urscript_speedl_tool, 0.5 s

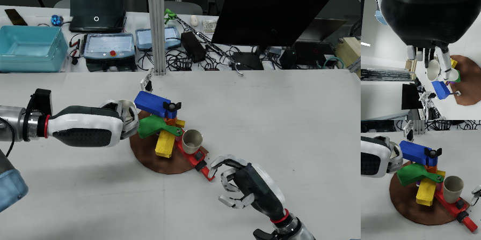R 126 502 117, -81 -57 -17, -19 -2 98, 67, tips -29 97 197, -28 177 197, -52 159 185, -19 106 114, -62 116 85. L -152 518 318, 12 83 54, -96 -5 29, 70, tips -66 -89 183, -64 -176 186, -84 -159 173, -37 -102 119, -80 -117 77. Camera 844, 4 86 50, 100 -5 0

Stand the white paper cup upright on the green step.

speedl(in_tool([0.000, 0.000, 0.000, 0.00, 0.00, 0.00]), a=5) # right
rq_move(80) # right
set_thumb([0.000, 0.000, 0.000]) # right
set_index([0.000, 0.000, 0.000]) # right
set_middle([0.000, 0.000, 0.000]) # right
set_ring([0.000, 0.000, 0.000]) # right
set_little([0.000, 0.000, 0.000]) # right
speedl(in_tool([-0.028, -0.033, 0.023, 0.00, -0.04, 0.03]), a=5) # left
rq_move(96) # left
set_thumb([0.000, 0.000, 0.000]) # left
set_index([0.000, 0.000, 0.000]) # left
set_middle([0.000, 0.000, 0.000]) # left
set_ring([0.000, 0.000, 0.000]) # left
set_little([0.000, 0.000, 0.000]) # left
